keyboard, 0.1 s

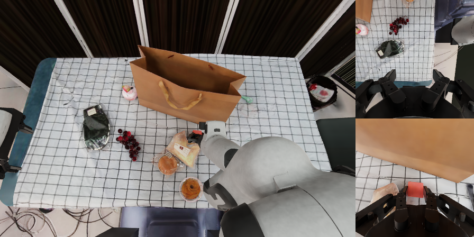R 109 799 237, -18 86 47, 98 18 5, 35. L -371 487 105, -1 100 -1, -4 -1 -100, 85. Camera 840, 2 93 37, 100 -3 0

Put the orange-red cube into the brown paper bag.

R> d4 r21 s9 e1 x35
